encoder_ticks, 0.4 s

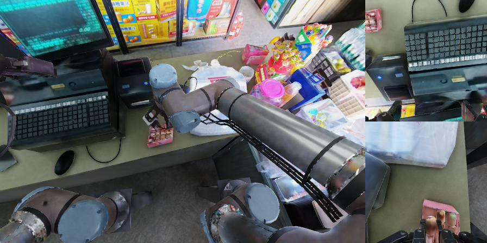R joints 113 -89 121 -121 -91 -71, 352 12 131, -1 0 -100, -100 -9 1, 17. L joints 72 -127 112 -103 -81 -15, 376 343 438, 51 0 -86, 0 100 1, 87. Camera 74 1 766, 39 -8 -92, -9 -99 5
3336,1031,3420,676,1017,1237,17,2865,607,3318,871,1131,1879,87

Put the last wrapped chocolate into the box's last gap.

3336,1045,3436,647,1017,1236,0,2865,607,3318,871,1131,1879,87
